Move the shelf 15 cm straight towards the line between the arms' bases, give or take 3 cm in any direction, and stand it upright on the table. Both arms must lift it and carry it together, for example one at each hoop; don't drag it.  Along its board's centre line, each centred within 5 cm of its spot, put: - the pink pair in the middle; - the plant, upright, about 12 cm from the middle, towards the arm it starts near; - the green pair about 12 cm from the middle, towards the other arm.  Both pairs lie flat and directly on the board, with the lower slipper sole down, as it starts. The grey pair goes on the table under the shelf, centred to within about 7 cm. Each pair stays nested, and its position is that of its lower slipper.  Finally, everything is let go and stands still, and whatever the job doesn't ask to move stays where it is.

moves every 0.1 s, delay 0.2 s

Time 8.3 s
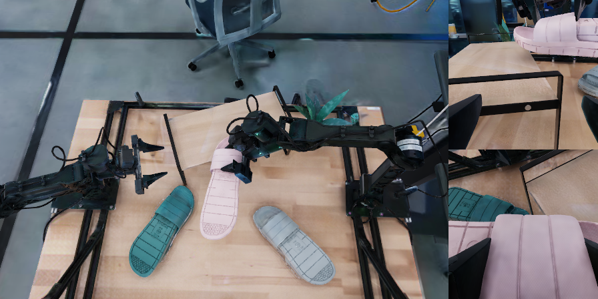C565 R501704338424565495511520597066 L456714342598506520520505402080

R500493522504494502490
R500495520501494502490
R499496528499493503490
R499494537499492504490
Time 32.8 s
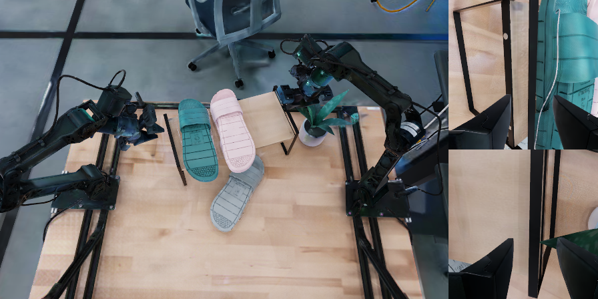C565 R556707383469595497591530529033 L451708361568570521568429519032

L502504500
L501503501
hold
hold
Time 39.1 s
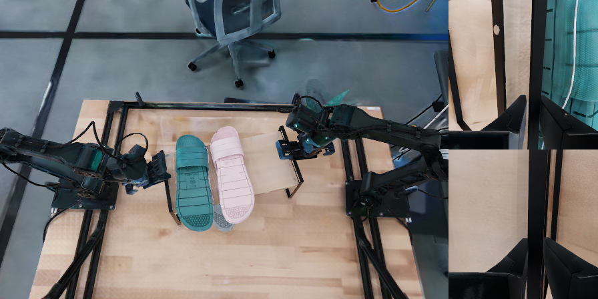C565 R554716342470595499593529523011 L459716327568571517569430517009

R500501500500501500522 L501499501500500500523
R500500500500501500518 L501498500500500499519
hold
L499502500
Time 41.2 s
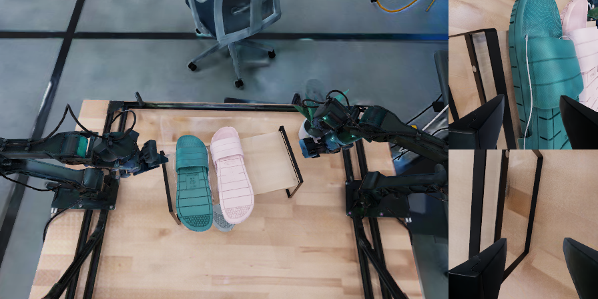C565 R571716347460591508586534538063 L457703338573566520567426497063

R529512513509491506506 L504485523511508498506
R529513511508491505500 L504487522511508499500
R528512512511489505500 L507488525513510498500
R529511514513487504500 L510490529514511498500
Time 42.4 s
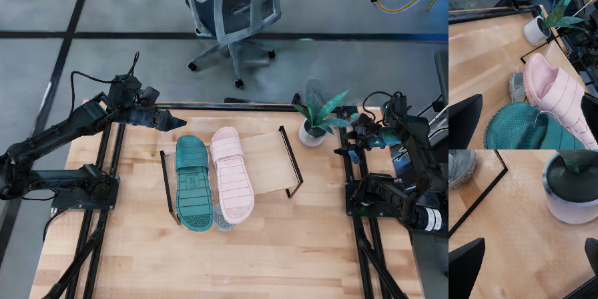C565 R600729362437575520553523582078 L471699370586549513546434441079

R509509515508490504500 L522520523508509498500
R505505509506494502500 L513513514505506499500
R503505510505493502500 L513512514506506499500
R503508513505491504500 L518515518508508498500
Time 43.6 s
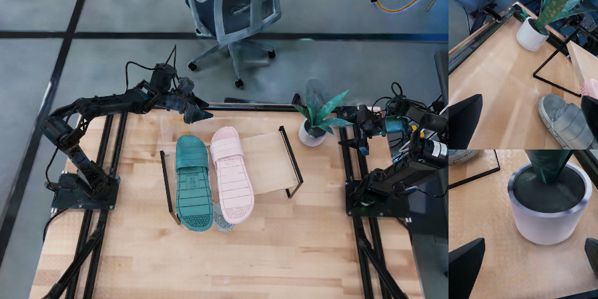C565 R604739378421560511519507598078 L491718390592540498519451415079

R497511515506490504500 L521519524509509498500
R498506510504494503500 L513511514506506498500
R495508506502498501500 L514511512506506499500
R492513506501499500500 L520515516508508498500
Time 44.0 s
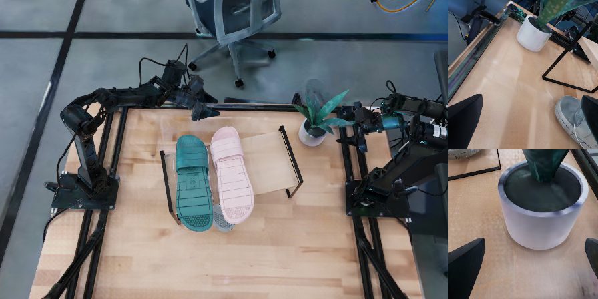C565 R603742382417556507509501600078 L497723397592538492510458410079

R490517506 L523518519509509498500
R494509504 L526517513510508499500
R498503501 L530516509511507501500
L528514505510505501500
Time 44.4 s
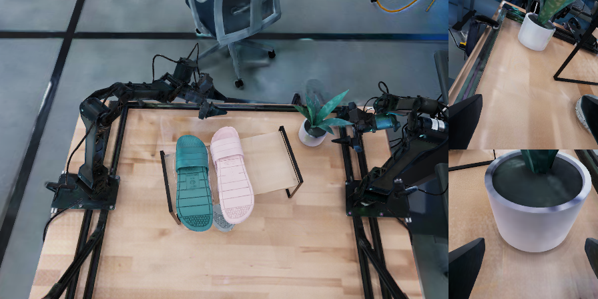C565 R600747384417556507509501600078 L506730403592537487499468405079

L529512500510503503500
L531512496511501504500
L534512493512501505500
L531513492511501505500
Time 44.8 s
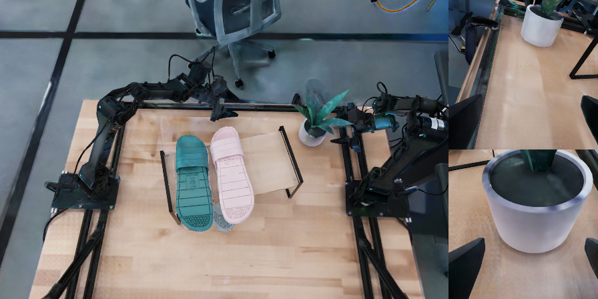C565 R600747384417556507509501600078 L518735403590542488495482402079

L528510493510500504500
L523509494508500503500
L518507495507500503500
L511504498504500502500
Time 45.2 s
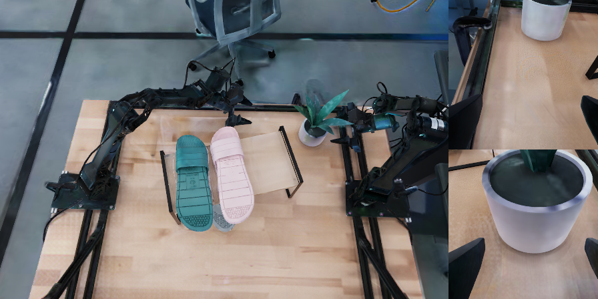C565 R600747384417556507509501600078 L530740400587549493494496400079

L508505498
L508507498
L507508499
L506505499
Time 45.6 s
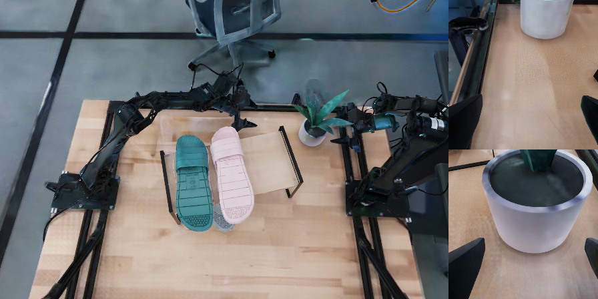C565 R600747384417556507509501600078 L533743399586550494493500400079

L505504499
L504504500
L504504500
L504504500
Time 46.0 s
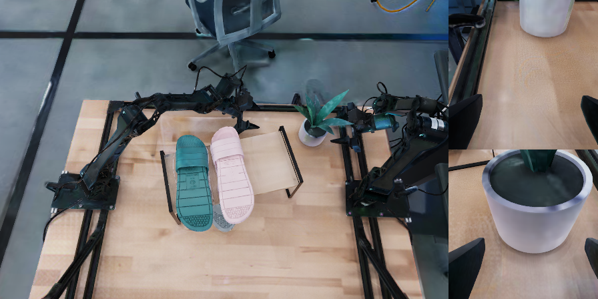C565 R600747384417556507509501600078 L535745399586551494493500400079

L504505499
L502502500
hold
hold
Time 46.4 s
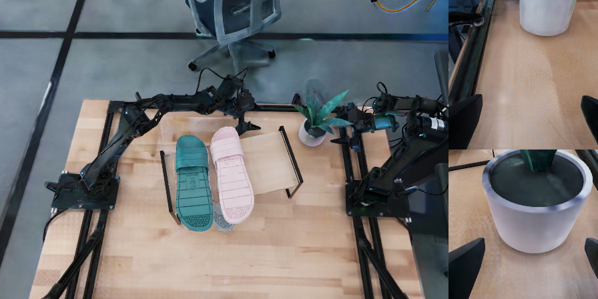C565 R600747384417556507509501600078 L537746398586551494493500400079

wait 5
R490499502500499501500
R481499504500498501500
R479499504
R483500503
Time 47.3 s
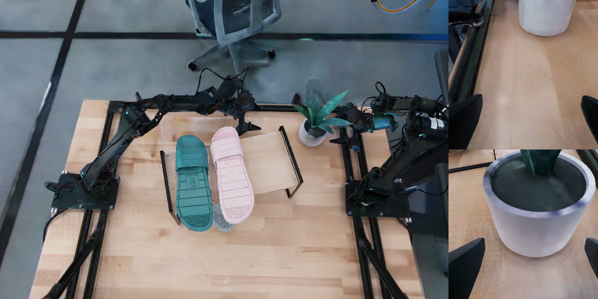C565 R597747384417555505507502600078 L537746398586551494493500400079

R482500502
R479499503
R472499504500500499500
R466499506
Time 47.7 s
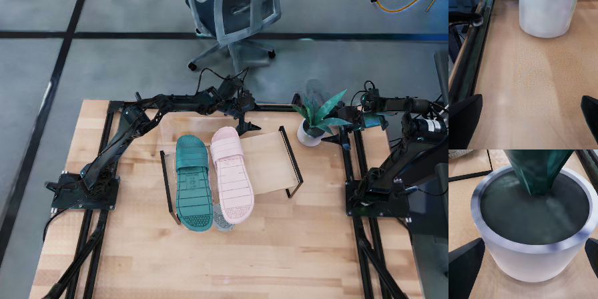C565 R589747386417556505507502600079 L537746398586551494493500400079

R475499504500501499500
R476499505500501498500
R471499508
R475500506
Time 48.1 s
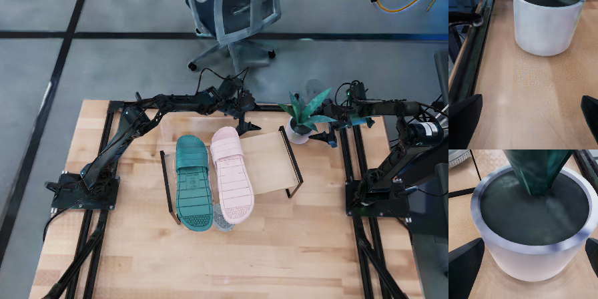C565 R579747388418558505507501600079 L537746398586551494493500400079

R476499508500500498500
R474499509500500497500
R476499508
R482500507500500498500
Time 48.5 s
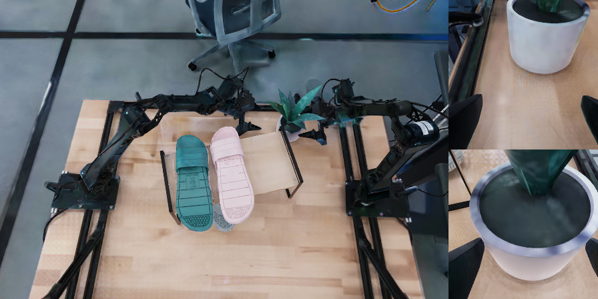C565 R568747391421561505507501600080 L537746398586551494493500400079

R484499507
R485498506500500498500
R489499504 L504499499
R491499504500500498500 L506500499
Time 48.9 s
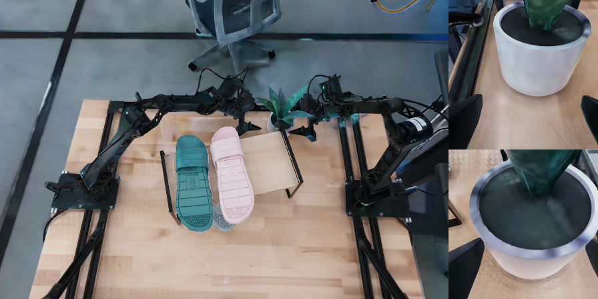C565 R561747393422562505507501600080 L537746398586551494493500400079

R493500503 L507500499
R494499503 L505499500
R497500501 L504500501
L505500500
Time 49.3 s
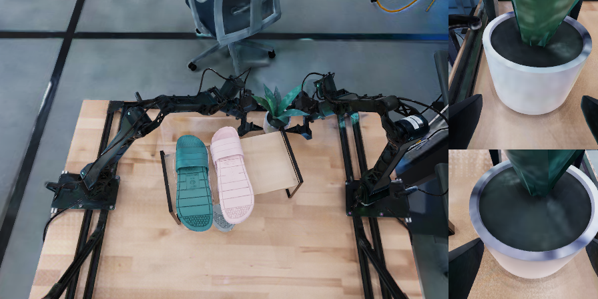C565 R558747395423564504506501600080 L539746398586550494493500400079

L505500500
L505500499
L504500501
L502500500
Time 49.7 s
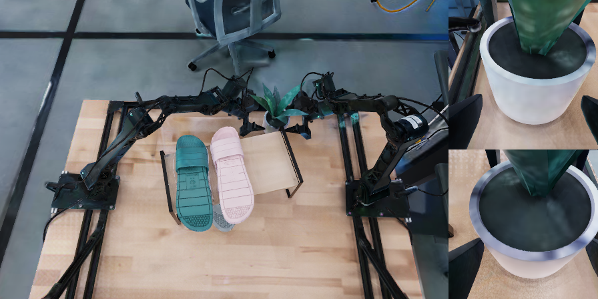C565 R558747395423564504506501600080 L541746398586550494493500400079

hold
hold
hold
hold
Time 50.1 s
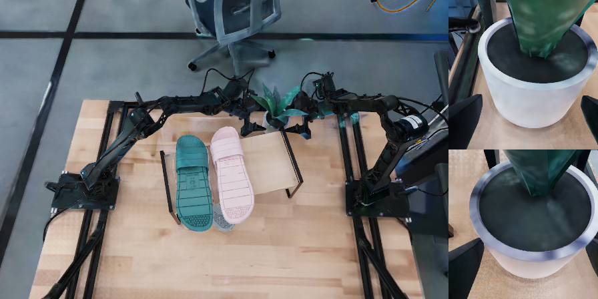C565 R558747395423564504506501600080 L541746398586551494493500400079

L502499500
R499500500 L505499499
R497500500 L508499499
R497500500 L509499498
R497500500 L507499498
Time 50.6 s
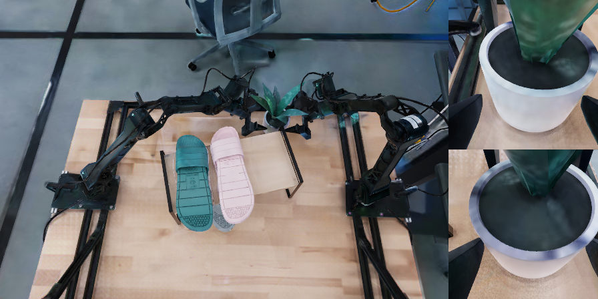C565 R558747395423564505507501600080 L543746398586551494493500400079

R497500499 L506499498
R498500499 L505497498
R497500499 L504498497
R497500498 L503499499
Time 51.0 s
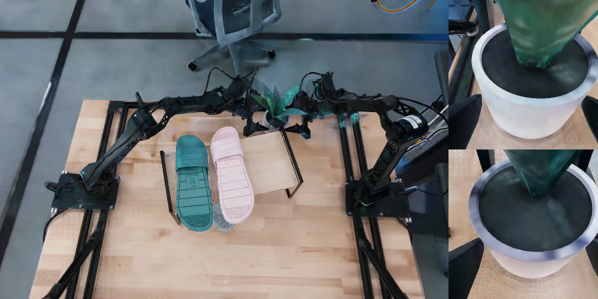C565 R558747395424564505508501600080 L544746397585551494493499400080

R497499499 L504499498
R497500498 L503498498
R497499499 L502498497
R498500498 L502498498
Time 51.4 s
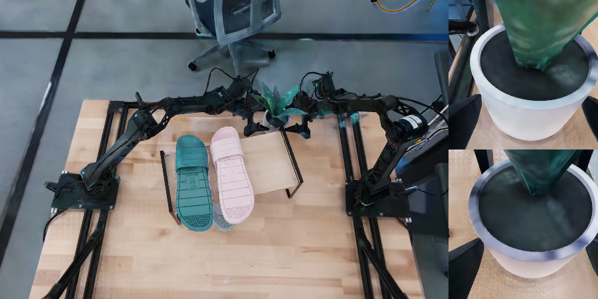C565 R558747395424565506508501600080 L544746398585552494493499400080

R498500498 L502498498
R498500498 L502499498
R498500498 L502499498
R497499498 L503499497
R498500498 L503498497
R498500499 L503497498
R497500498 L502498498
R497500498 L502498498
R498499498 L502500498
R498499498 L503498498
R498500499 L503498497
R498500499 L502498498
R498494498 L502492497
R497488498 L502487497
R496476496 L501476495501500499500
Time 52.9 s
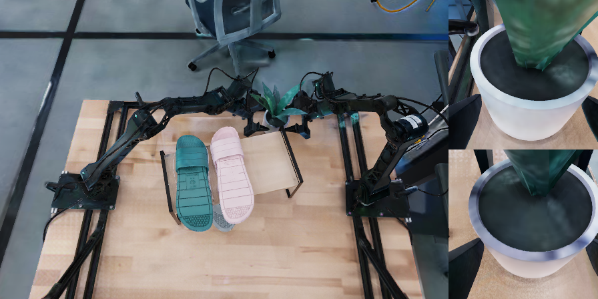C565 R558747395424565505508501600080 L544746398585552494494499400080

R494466496500497501500 L500466495501498499500
R493457495501496502500 L499457493501497500500
R493453493501496502500 L498452491
R493451491500496503500 L497450490501498500500
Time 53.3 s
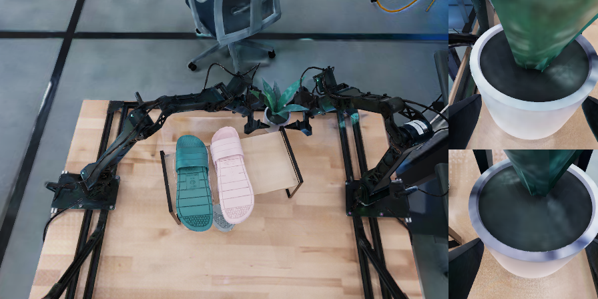C565 R557737394425566504506501600080 L544736396585553496496499400080

R493450492500496503500 L497451490501497500500
R493451491500495502500 L498451489500497500500
R493451490501495502500 L497450489500497500500
R492453486500495503500 L495452485501497500500
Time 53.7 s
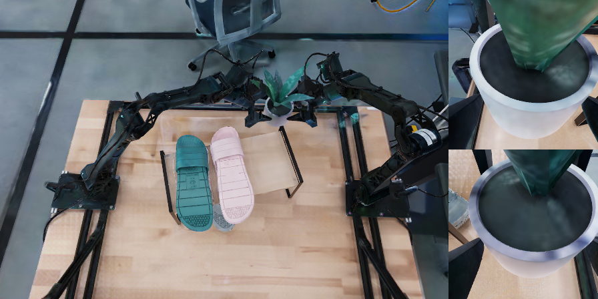C565 R556719393424565501502501600080 L542717394584555500501499400080

R491454481500495503500 L494455480501497500500
R489462473500494504500 L492463471500496502500
R487469466500494504500 L490470464499495506500
R486482463499494504500 L489483461499496508500
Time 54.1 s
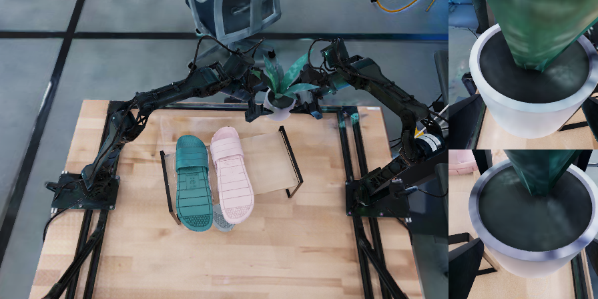C565 R552701385422563496496501600080 L538699385581558506507500400080

R487491463499495504500 L490493462499497509500
R490497471499496503500 L493499470499498507500
R489500470500496503500 L494502470499498507500
R489502467500496503500 L493505468499497507500
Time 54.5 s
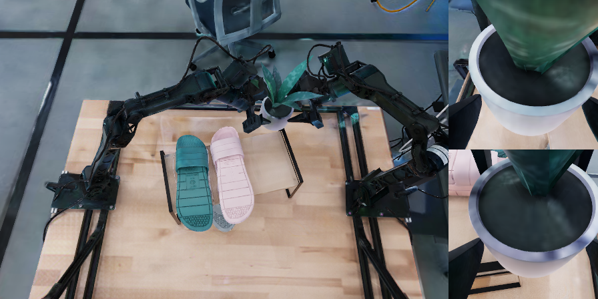C565 R548698374421560492491502600080 L534696373574567509512500401080

R490503470500496503500 L494506471499498506500
R490503471500496503500 L494506470499498506500
R490504469500497503500 L492506467498498507500
R491502471499497503500 L494506471498498506500
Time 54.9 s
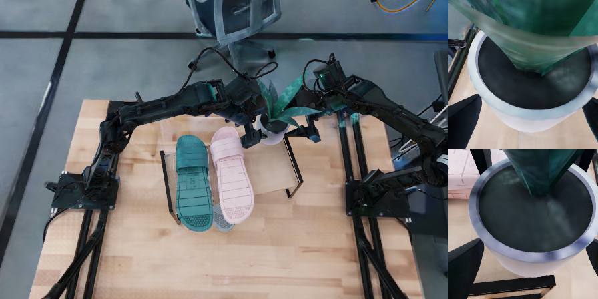C565 R544701361420558488487501599080 L530698360566575511516501401080

R493504473499497503500 L496507473499498506500
R494504475500497503500 L497508475499498506500
R495503480500497503500 L498507480499499504500
R499504486 L503508486
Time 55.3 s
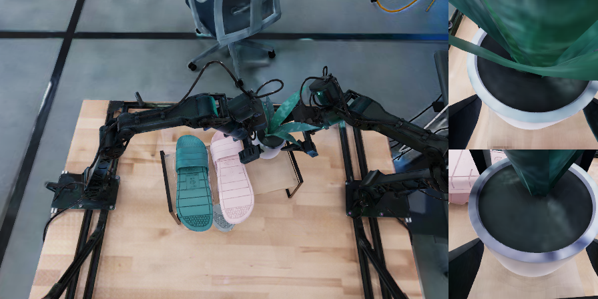C565 R541704350419557485483502599080 L528701349559580512519501402080

R502506489 L507510490
R503506491 L507509491
R502505493 L507508493
R501503495 L506508496
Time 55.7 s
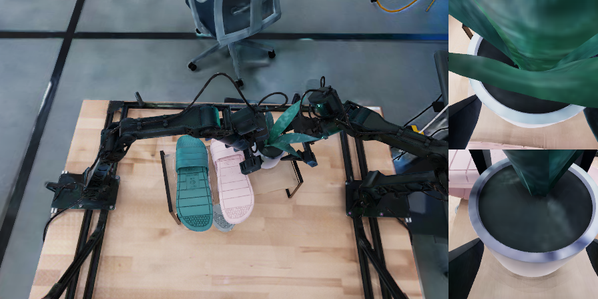C565 R542707347419556485483502598080 L528704345558581511519501402080

R501502496 L505506497
R501501496 L505505498
R500499497 L504503497
R499499498 L503504498
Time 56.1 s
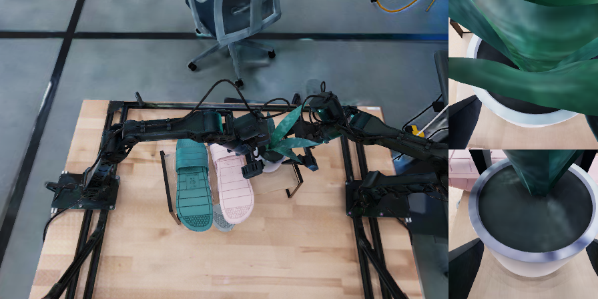C565 R544710346419557485483502599080 L530707344557581511518500402080

R499501498 L503505499
R499502498 L503504499
R499502498 L502505499
R500502498 L502504499
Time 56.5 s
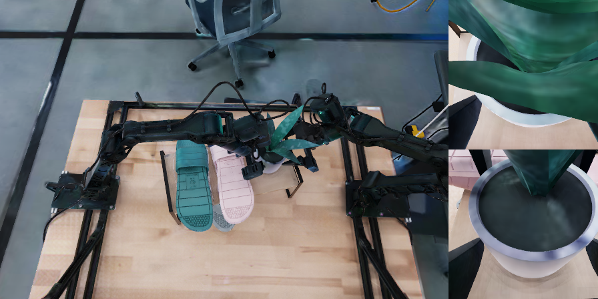C565 R543710345418555485483502598080 L530707344558581512519501402080

R500501498 L502503499
L502502500
L501502500
hold
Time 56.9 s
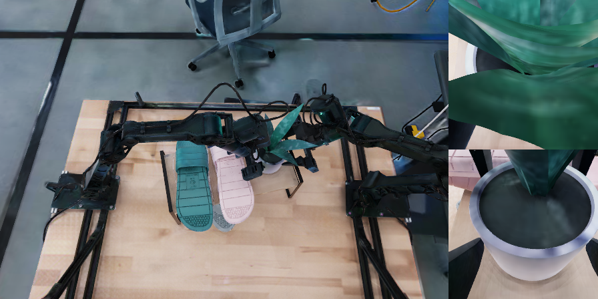C565 R543710345418555485483501598080 L529708344558581512519501402080

L502501499
L502501499
L502501500
L502500500
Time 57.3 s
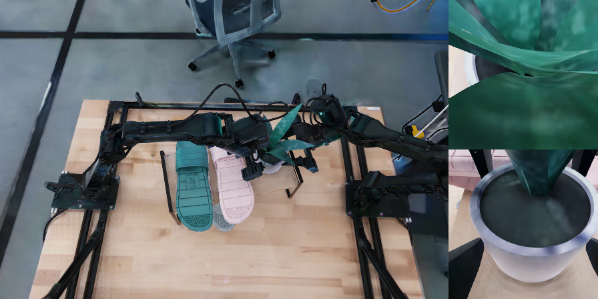C565 R543711345418555485482501598080 L529709344558581511518501402080

L502499500
hold
L502501500
L502500500
hold
L502499500
L502500500
R504498500 L497496499
R510497501 L492494498
R515492502 L487484497
R518488503 L484473497
R525481504 L476473495501500495500
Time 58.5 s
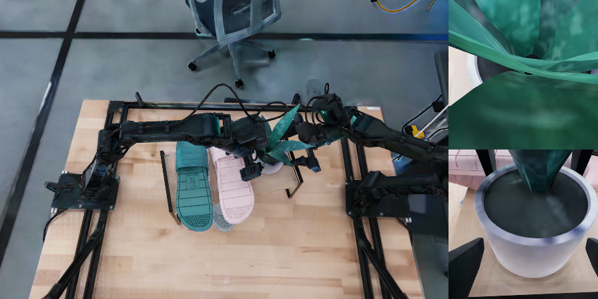C565 R547709346418554484482501598080 L526705343559580511518501402080

R530477505 L469475493502500490500
R531478505 L470482493502500487500
R527482504500500499500 L474488494502500489500
R522486503 L479493496502499491500
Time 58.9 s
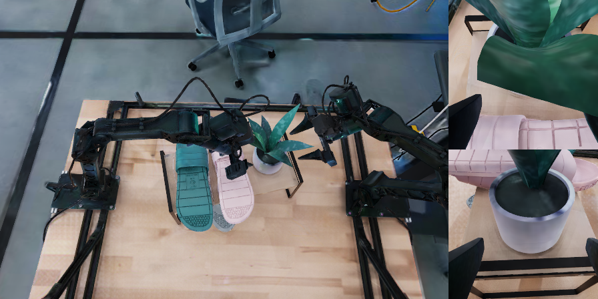C565 R557701348417554484482502598080 L516696341567573513518501402080

R517488502 L483493497502499492500
R509494501 L491496498501500496500
R507495502 L493497498500501497500
R508495502 L492497498500500497500
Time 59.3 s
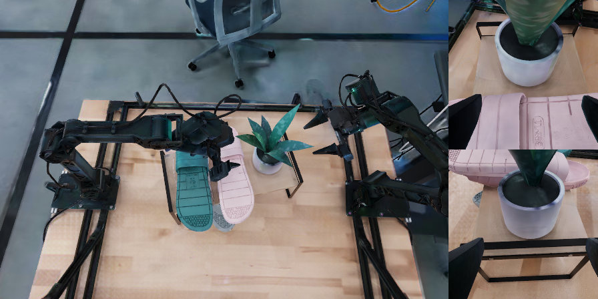C565 R564696349418554484482501598080 L510693339575565515519501402080

R509494502 L492498498501500496500
R507495500 L494497498501500497500
R506495500 L495498499501500498500
R505496501 L495498498
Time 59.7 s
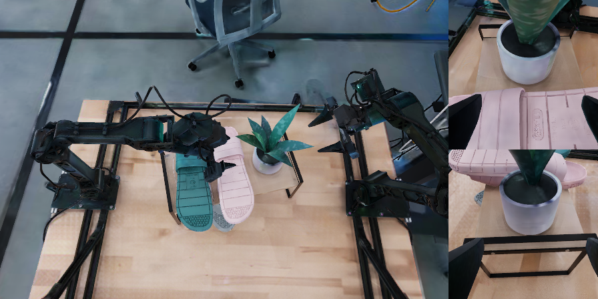C565 R567694349418554484482502598080 L507692339577562515519500402080

R504497501 L496499498500500498500
R504497501 L496499499
R504497500 L496498499500500498500
R503498500 L497498499
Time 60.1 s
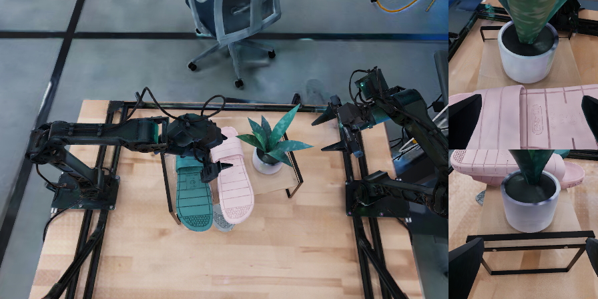C565 R569693350417554484482502598080 L505691339579560515519501402080

hold
hold
hold
hold
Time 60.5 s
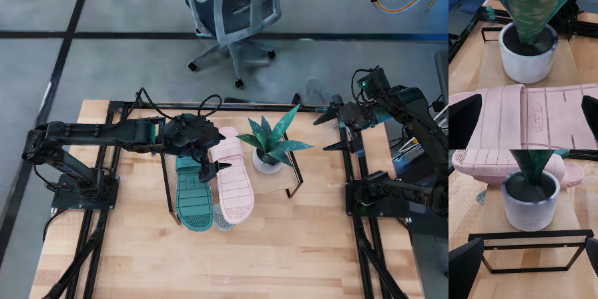C565 R570693350417554484481502598080 L504691338579559515519500402080

hold
hold
hold
hold
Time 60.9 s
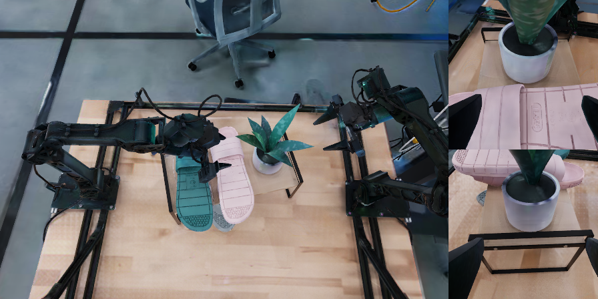C565 R570693350417554484481502598080 L504691338579559515519500402080

hold
hold
hold
hold
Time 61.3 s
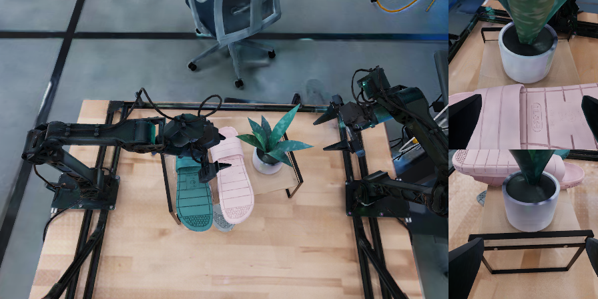C565 R570693350417554483481502598080 L504691338579559515519500402080

hold
hold
hold
hold
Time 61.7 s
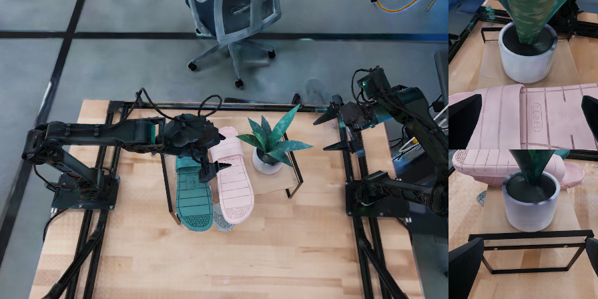C565 R570693350417554483481502598080 L504691338579559515519500402080

done
